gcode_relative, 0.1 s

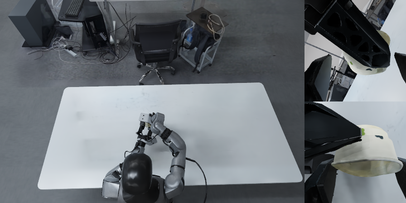R 381 -38 162, 28 25 -93, 94 -26 22, 67. L 360 -18 167, 94 -32 6, -11 -48 -87, 80. Camera -105 -48 1196, 53 0 -85, -1 -100 -1

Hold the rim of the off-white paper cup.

T1 G91 G1 X0.0 Y0.0 Z0.0 A0.0 B0.0 C0.0 S64.0
T2 G91 G1 X2.6 Y-1.0 Z0.2 A-0.1 B0.1 C-0.1 S79.8
